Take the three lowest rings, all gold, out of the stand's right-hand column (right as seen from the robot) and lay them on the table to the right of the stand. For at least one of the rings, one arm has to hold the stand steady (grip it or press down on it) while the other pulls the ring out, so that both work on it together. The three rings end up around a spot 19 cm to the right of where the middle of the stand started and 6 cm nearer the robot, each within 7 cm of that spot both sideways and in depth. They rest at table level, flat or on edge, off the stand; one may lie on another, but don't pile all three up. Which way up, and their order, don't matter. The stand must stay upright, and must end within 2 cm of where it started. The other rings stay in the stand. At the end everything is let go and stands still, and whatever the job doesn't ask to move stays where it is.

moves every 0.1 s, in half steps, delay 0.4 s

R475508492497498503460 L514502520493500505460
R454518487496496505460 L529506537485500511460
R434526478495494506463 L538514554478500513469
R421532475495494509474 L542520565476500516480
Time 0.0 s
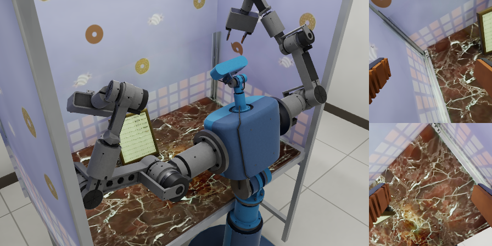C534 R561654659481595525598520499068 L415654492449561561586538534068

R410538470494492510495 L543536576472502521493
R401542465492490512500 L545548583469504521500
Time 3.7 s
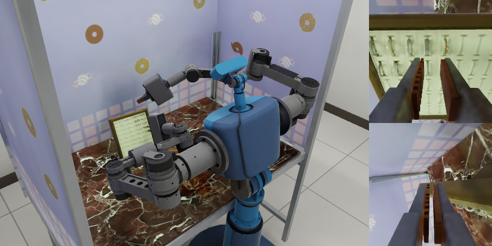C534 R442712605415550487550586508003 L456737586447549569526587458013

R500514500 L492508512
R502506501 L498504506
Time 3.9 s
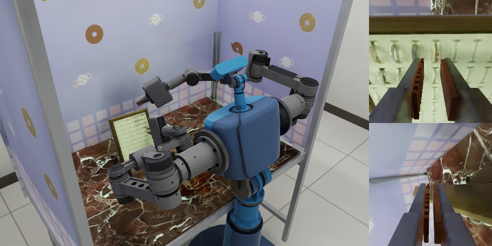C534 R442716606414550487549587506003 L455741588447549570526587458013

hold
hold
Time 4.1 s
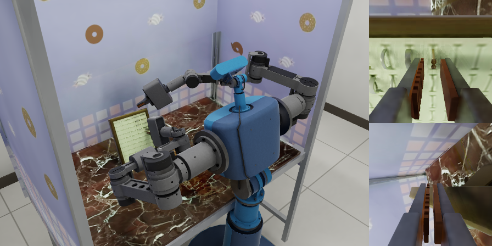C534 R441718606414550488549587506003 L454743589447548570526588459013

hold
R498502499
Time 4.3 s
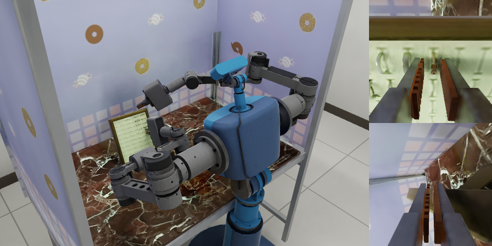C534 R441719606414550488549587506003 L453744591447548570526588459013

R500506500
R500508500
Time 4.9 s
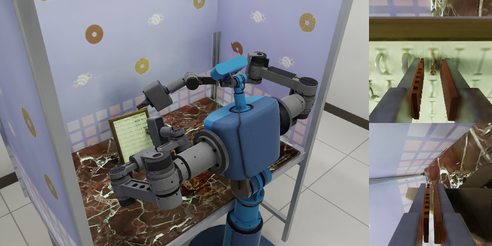C534 R441720606414550487549587506003 L453744591447548570526588459013

hold
hold
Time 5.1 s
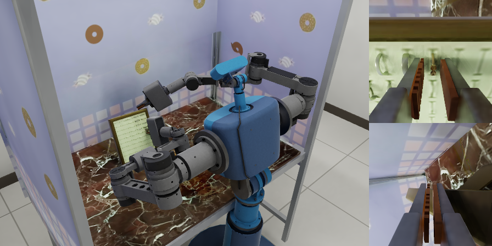C534 R441720606414549487549587506002 L453744591447548570526588459013

hold
hold
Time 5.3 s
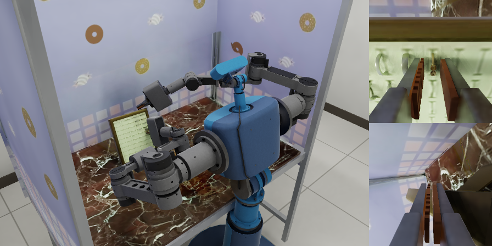C534 R441720606414549488549587506002 L453744591447548570526588459013

hold
hold
hold
L500500500500500500487
L498500499500500500487
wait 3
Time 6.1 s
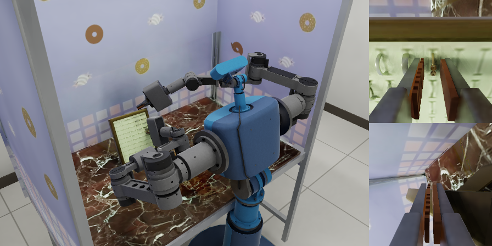C534 R441720606414549488549587506002 L453744591447548570526588459007

L503498497
R500504500 L504494493
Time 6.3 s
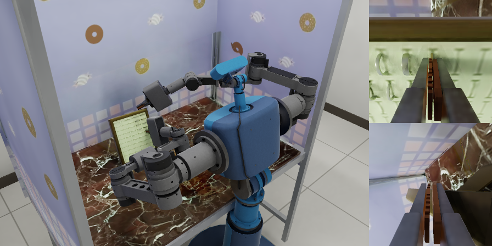C534 R441720606414549488549587506002 L453744591447548570526588459001

L506492490
L509490487
L513488479
L515484473
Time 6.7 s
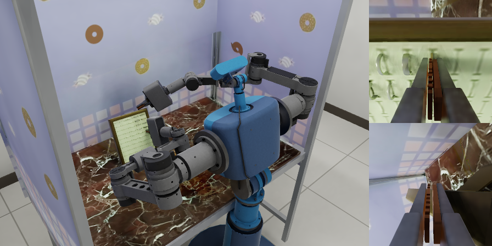C534 R441720606414549488549587506002 L454744590447548570526588459001

L537492484494502498500
L559502498491504495500
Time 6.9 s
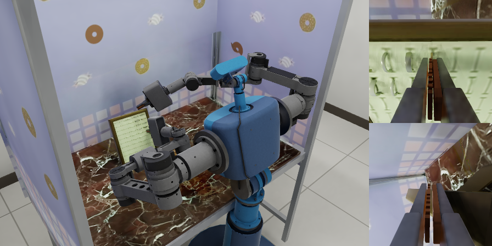C534 R441720606414549488548587506002 L455743589448548570525588459001

L577520518485510490500
L586538534478514486500
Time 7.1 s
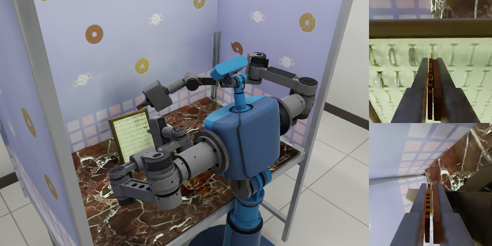C534 R441720606414549488548587506002 L456741587448548570525588459001

L586554541473516482500
L585560546470518480500
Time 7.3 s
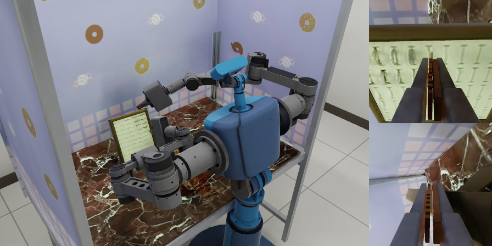C534 R441720606414549488548587506002 L461741585449550569526586456001

L567560541472516481500
L551564538475512484500
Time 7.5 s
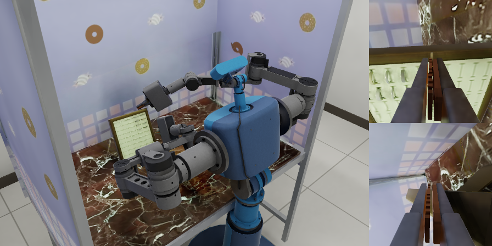C534 R441720606414549488548587506002 L469744588454557567528582450001

L538560532479510487500
L526558528483508489500
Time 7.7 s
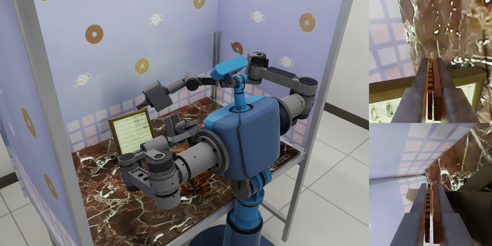C534 R441720606414549488548587506002 L479750593462568563530574439001

L519550521488506492500
L510544516491506495500
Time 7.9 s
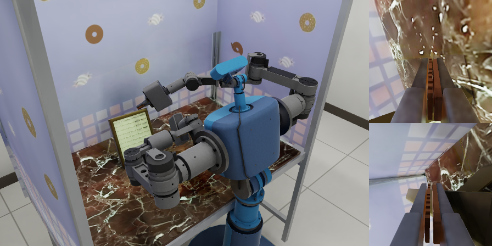C534 R441720606414549488548587506002 L485757597471576558530565430001

L505534510495504496500
L502526507
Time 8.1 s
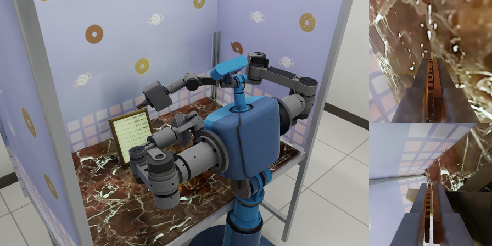C534 R441720606414549488548587506002 L489763601476581553530558424001

L499514504
hold
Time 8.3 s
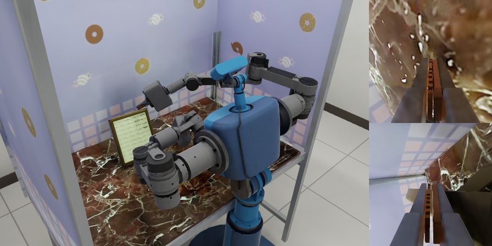C534 R441720606414549488548587506002 L490768603479584550530554421001

hold
hold
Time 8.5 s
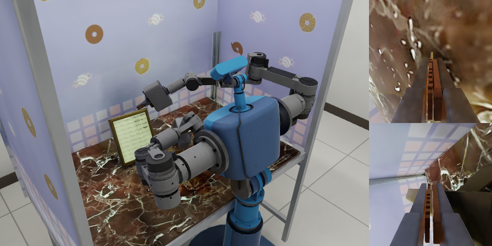C534 R441720606414549488548587506002 L491772604481585549530552420001

R501500498 L500500500500500500514
L500500500500500500512
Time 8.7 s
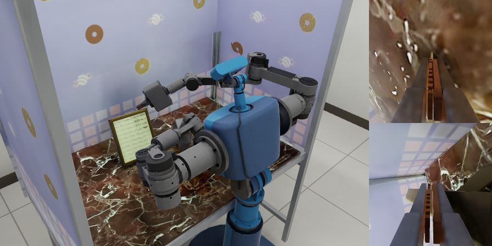C534 R441720606414549488548587506002 L491773604481585549530552420001

hold
hold
R500502500
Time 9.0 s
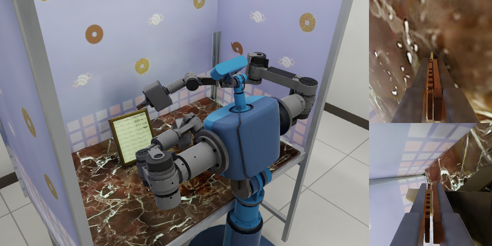C534 R441720606414549488548587506002 L491773604481585549530552420005

hold
L501478493502498501500
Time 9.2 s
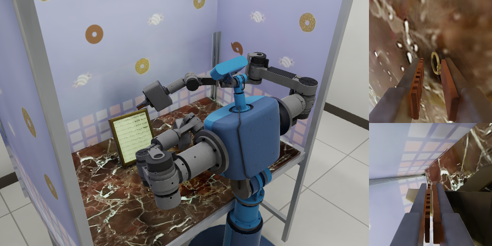C534 R441720606414549488548587506002 L491773604481585549530552420013

L500456487503498503500
L487438478510494506500
L475428471516490509500
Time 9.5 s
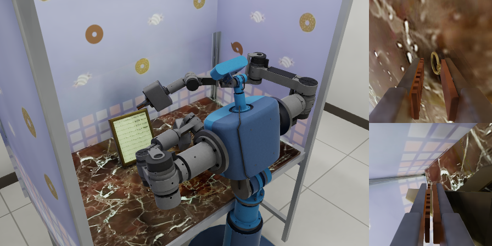C534 R441720606414549488548587506002 L491773604481585549530552420013

L453418465524488515500
L437412460528484519500
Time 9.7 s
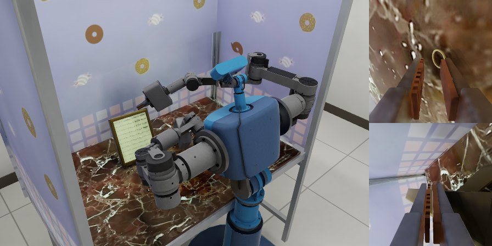C534 R441720606414549488548587506002 L491770603481585550529553421013

L424420459528482519500
L419430460528482519500
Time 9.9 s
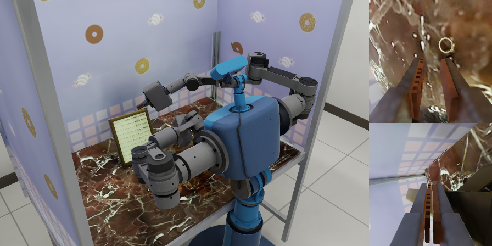C534 R441720606414549488548587506002 L490763600477582553531558424013

L417446468525486516500
L420458477521488515500
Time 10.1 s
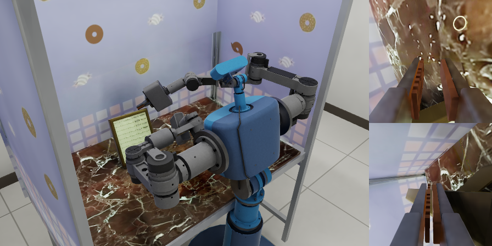C534 R441720606414549488548587506002 L484754596469575559531567432013

R500504500 L427474490515488510500
L435488502512492508500
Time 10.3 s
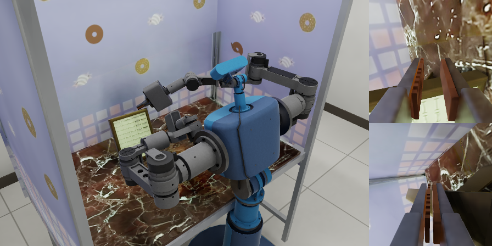C534 R441720606414549488548587506002 L476745592460565565530576442013

L451504514507496504500
L466516521
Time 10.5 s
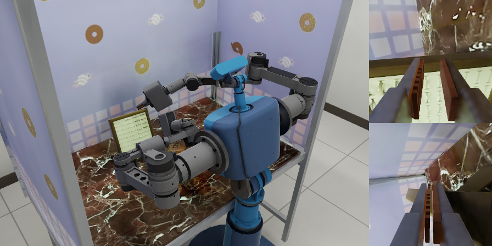C534 R441720606414549488548587506002 L467739589453556568527583451013

L480514520
L489510517
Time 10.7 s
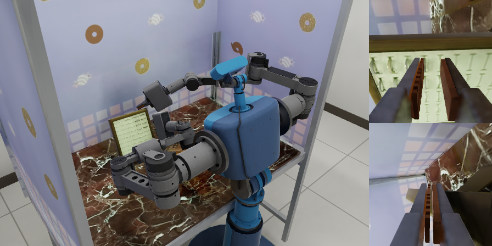C534 R441720606414549488548587506002 L459737588448551569526586456013

L495504509
hold
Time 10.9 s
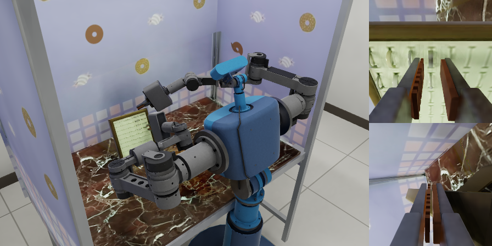C534 R441720606414549488548587506002 L455738590447549569526587459013

R500500500
hold
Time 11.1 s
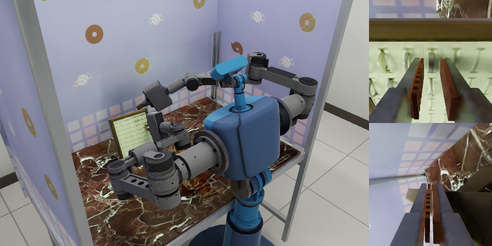C534 R441720606414549488548587506002 L453739592447549569526587459013

hold
hold
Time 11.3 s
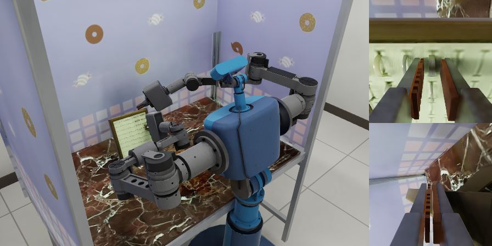C534 R441720606414549488548587506002 L452740593447549569526587459013

L500500500500500500487
L500500500500500500487
